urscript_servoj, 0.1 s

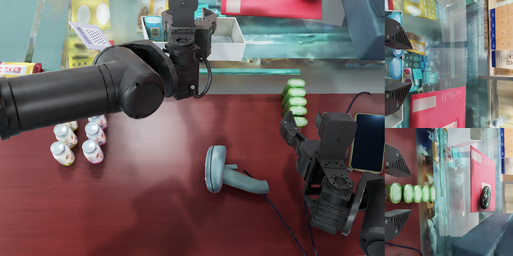R joints -31 -75 64 -134 -84 0 -60, 468 -260 115, 81 -5 -58, -6 -100 0, 55. L joints 85 162 69 -83 122 -4 58, 679 -14 191, 82 -1 -58, -2 -100 -1, 56. Camera 149 2 868, 37 -3 -93, -1 -100 2
servoj([-0.5334, -1.3062, 1.1158, -2.3406, -1.4651, 0.0063, -1.0502]) # right
rq_move(125) # right
servoj([1.4907, 2.8354, 1.1990, -1.4511, 2.1346, -0.0655, 1.0177]) # left
rq_move(123) # left

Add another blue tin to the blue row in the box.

rq_move(123) # right
servoj([1.4541, 2.7491, 1.2078, -1.6096, 2.1270, -0.0862, 1.0800]) # left
rq_move(122) # left
